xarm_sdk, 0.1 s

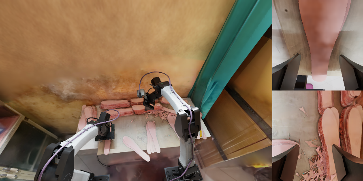R 414 -100 152, 5 70 -71, 100 -3 5, 67. L 246 197 21, 22 1 -98, 1 -100 -1, 77. Camera -52 -11 834, 68 -4 -74, -9 -100 -3
right.set_servo_cartesian([414.2, -99.6, 152.2, 176.3, -44.4, 91.2])
right.set_gripper_position(650)
left.set_servo_cartesian([245.9, 196.9, 21.4, -179.6, -12.8, 0.5])
left.set_gripper_position(749)

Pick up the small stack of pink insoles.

right.set_servo_cartesian([414.1, -99.6, 152.0, 176.4, -44.4, 91.1])
right.set_gripper_position(649)
left.set_servo_cartesian([252.6, 195.7, 11.1, -180.3, -14.3, 0.1])
left.set_gripper_position(740)
